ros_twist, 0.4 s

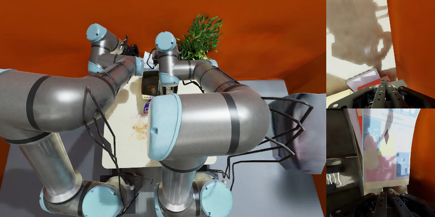R 619 -103 49, 25 -23 -94, 95 -15 29, 0. L 657 89 42, 14 -48 -87, 93 -22 28, 0. Camera 109 -3 871, 31 -3 -95, -4 -100 2

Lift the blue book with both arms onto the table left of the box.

right_twist: {linear: {x: 0.022, y: 0.000, z: 0.017}, angular: {x: 0.01, y: 0.01, z: 0.20}}
right_gripper: {position: 0.000}
left_twist: {linear: {x: -0.013, y: 0.006, z: 0.016}, angular: {x: -0.01, y: 0.00, z: 0.19}}
left_gripper: {position: 0.000}
